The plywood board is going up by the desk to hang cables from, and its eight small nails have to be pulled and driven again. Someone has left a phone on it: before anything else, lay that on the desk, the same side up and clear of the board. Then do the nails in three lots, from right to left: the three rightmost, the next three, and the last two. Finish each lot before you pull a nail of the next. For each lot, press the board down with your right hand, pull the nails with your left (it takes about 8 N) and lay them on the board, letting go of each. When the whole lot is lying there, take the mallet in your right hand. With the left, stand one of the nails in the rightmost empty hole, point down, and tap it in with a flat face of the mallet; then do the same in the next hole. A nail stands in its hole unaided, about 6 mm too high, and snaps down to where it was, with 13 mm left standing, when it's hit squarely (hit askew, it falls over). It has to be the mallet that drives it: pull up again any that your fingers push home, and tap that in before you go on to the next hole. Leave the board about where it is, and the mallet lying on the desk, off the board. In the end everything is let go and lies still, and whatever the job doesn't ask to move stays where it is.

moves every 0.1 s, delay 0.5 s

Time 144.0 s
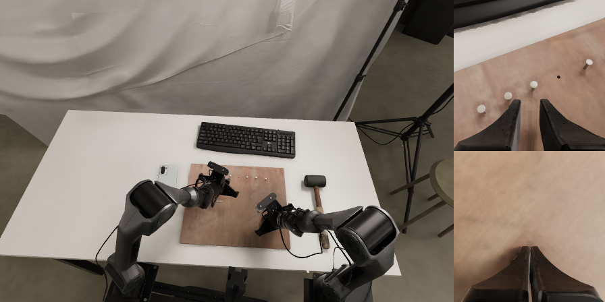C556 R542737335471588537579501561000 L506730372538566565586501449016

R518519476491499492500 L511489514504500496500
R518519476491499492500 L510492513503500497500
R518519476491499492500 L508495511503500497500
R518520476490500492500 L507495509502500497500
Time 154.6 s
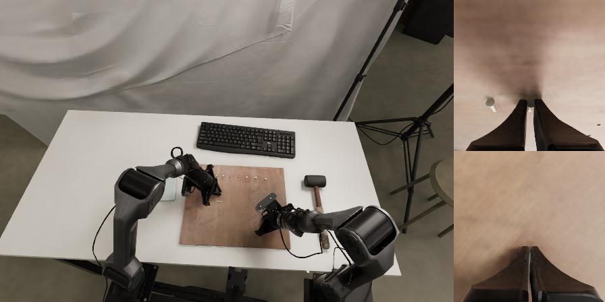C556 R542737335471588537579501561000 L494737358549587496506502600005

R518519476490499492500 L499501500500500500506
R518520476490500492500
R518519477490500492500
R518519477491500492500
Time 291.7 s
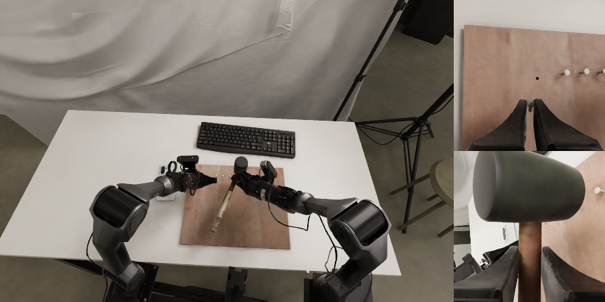C556 R513712359436550558549585481019 L481724371525583549597481484005

L510504514519515502495
L509502511514512500495
L506501507508507499495
L502502503504502498495
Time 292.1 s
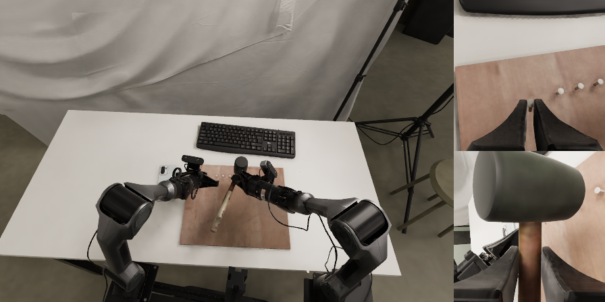C556 R513712359436550558549585481019 L484724375528573563594492468005

L500503501503500498495
L500505499
L500504499
L501502501
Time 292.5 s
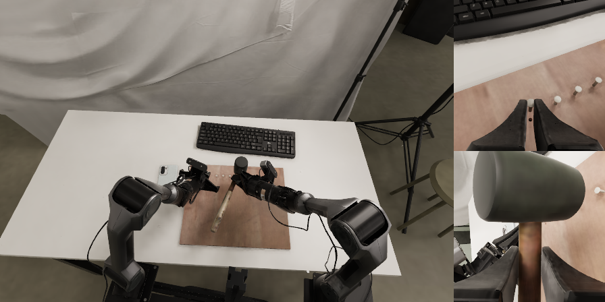C556 R513712359436550558549585481019 L487727376536563569588501453005

L501500503
L502498503
L502498503
L502498503
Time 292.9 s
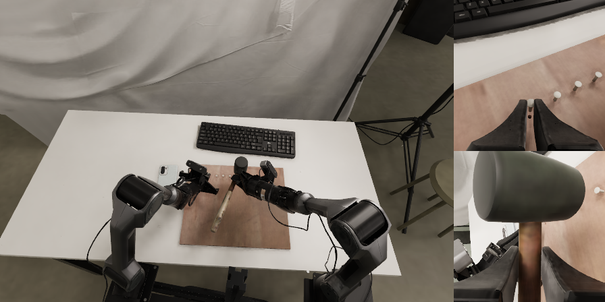C556 R513712359436550558549585481019 L486729375537562569588501452005

L502498503
L501498503
L501498503
L501498502
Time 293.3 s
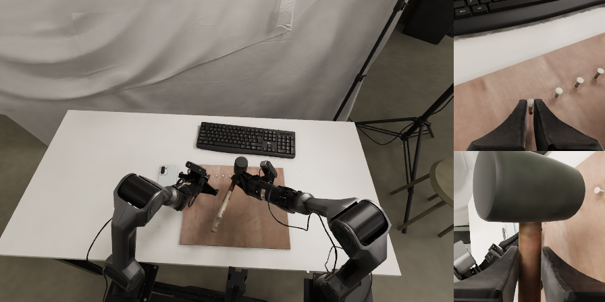C556 R513712359436550558549585481019 L486729375537562569588501453005

L501498502
L501498502
L501498502
L501498502
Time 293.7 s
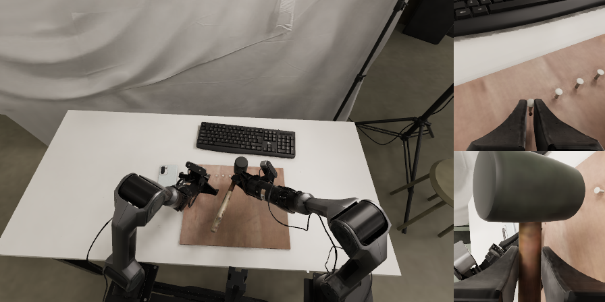C556 R513712359436550558549585481019 L486729375537561570588501453005

hold
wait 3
L499502498
L498504495
L497505494
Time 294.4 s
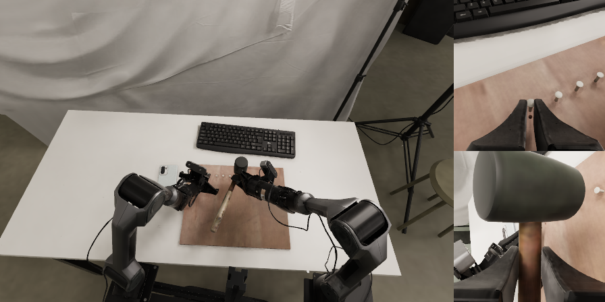C556 R513712359436550558549585480019 L487729376537561570588501453005

L497507494
L498508495
L498508496
L499508496
L499507497
L499506498
L500505498
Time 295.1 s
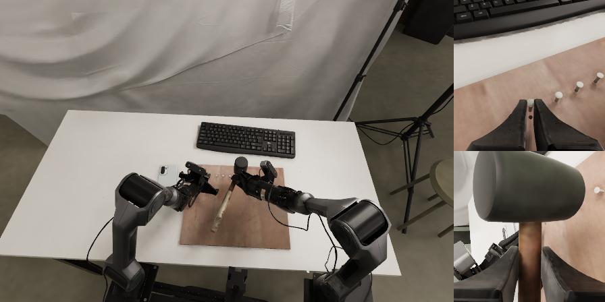C556 R513712359436550558549585480019 L487729376537560571588501453005

L500505499
L500505499
L500505500
L500505500
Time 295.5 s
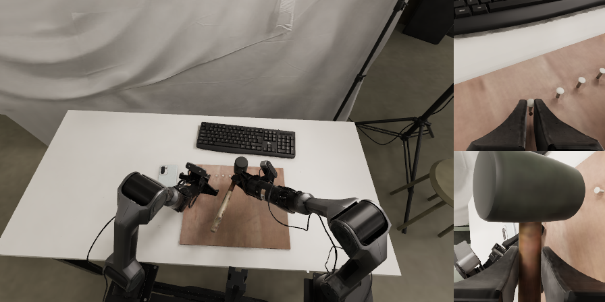C556 R513712359436550558549585480019 L486731375537560570588501453005

L500505500499501500495
L500500500500500500495
L500500500
hold
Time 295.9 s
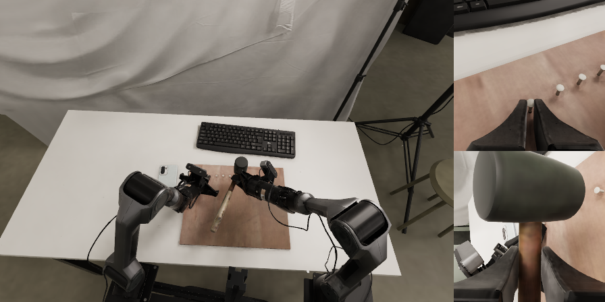C556 R513712359436550558549585480019 L487732375537561570588501453005

hold
L500501500500500500514
L500501500500500500511
L500501500500500500506
